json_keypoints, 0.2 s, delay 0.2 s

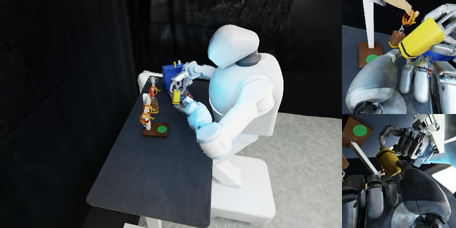R 366 -69 236, 3 80 -60, -99 -4 -11, 36, tips -55 -71 199, -53 -116 200, -27 -76 98, -7 -80 92, 11 -87 83. L 368 -38 174, 86 -51 -4, -49 -80 -34, 13, tips -44 85 193, -44 108 194, -22 76 100, -3 78 94, 16 85 83. Camera 309 932 973, 7 -74 -67, -100 -10 0
{"right": {"points": [362.0, -165.0, 308.3, 393.5, -68.0, 239.1, 338.4, -70.4, 233.0], "thumb": [-55.2, -71.3, 198.6], "index": [-52.6, -115.8, 199.8], "middle": [-27.4, -75.8, 98.3], "ring": [-7.0, -79.7, 92.4], "little": [10.6, -87.4, 83.4]}, "left": {"points": [265.0, 23.1, 178.4, 360.1, -51.2, 168.0, 376.4, -24.5, 179.2], "thumb": [-43.7, 85.4, 193.1], "index": [-44.5, 108.3, 194.0], "middle": [-22.1, 76.0, 99.8], "ring": [-2.7, 77.8, 94.4], "little": [15.7, 84.7, 83.5]}}

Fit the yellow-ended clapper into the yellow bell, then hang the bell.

{"right": {"points": [363.1, -164.9, 305.0, 377.4, -69.1, 233.5, 357.6, -69.7, 231.6], "thumb": [-55.2, -71.1, 198.7], "index": [-52.5, -115.6, 199.7]}, "left": {"points": [265.0, 20.1, 177.2, 355.9, -62.0, 162.9, 382.7, -16.2, 182.3], "thumb": [-48.7, 76.1, 197.1], "index": [-47.5, 116.2, 197.1], "little": [15.7, 84.8, 83.4]}}
